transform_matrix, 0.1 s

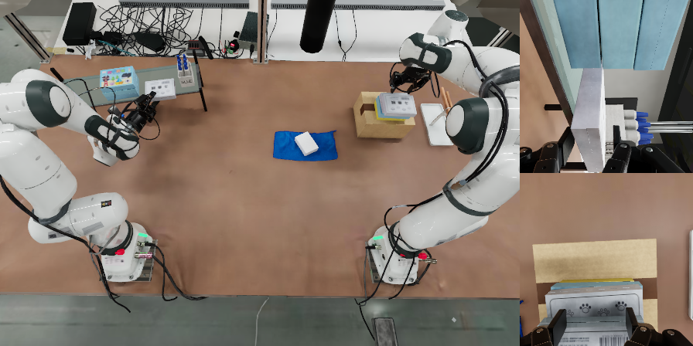R 597 -584 229, 1 0 -100, -4 -100 0, 67. L 581 465 175, 90 -43 0, 0 0 100, 46. Camera -204 25 1159, 40 -2 -91, 1 -100 2
right matrix: 0.999 -0.043 0.014 0.597 -0.043 -0.999 0.004 -0.584 0.013 -0.005 -1.000 0.229; gripper: 0.067
left matrix: 0.427 0.000 0.904 0.581 0.904 0.001 -0.427 0.465 -0.001 1.000 0.001 0.175; gripper: 0.046

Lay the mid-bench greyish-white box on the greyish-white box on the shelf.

right matrix: 0.995 -0.082 0.057 0.595 -0.088 -0.988 0.125 -0.583 0.046 -0.130 -0.991 0.268; gripper: 0.068
left matrix: 0.427 -0.001 0.904 0.581 0.904 0.002 -0.427 0.465 -0.001 1.000 0.002 0.175; gripper: 0.086
